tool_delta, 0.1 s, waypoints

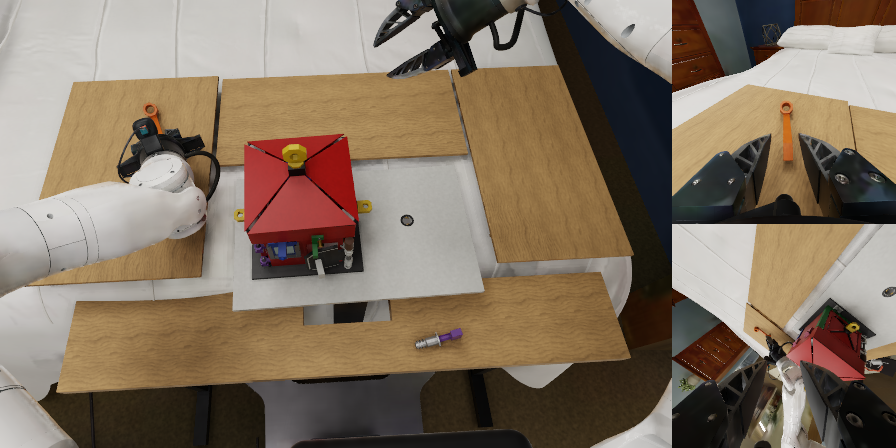R 72 415 461, -71 70 8, 41 50 -76, 40. L -336 649 502, -39 45 80, 90 0 44, 33. Camera 735, 0 90 44, 100 0 0

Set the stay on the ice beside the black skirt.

R500500500499500501501 L500499520500499500501
